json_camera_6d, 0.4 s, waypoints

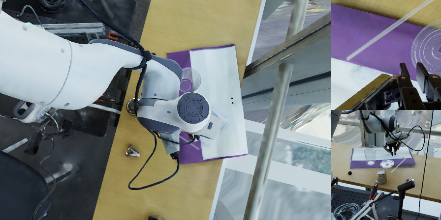R 84 58 781, 7 19 98, -35 -92 20, 18. Camera 867, 0 -4 -100
{"arm": {"position": [0.084, 0.058, 0.781], "rotation": [-0.934, 0.357, -0.003, -0.351, -0.915, 0.198], "gripper": 0.018}}

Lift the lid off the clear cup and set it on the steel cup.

{"arm": {"position": [0.079, 0.058, 0.816], "rotation": [-0.935, 0.354, 0.007, -0.347, -0.921, 0.176], "gripper": 0.018}}
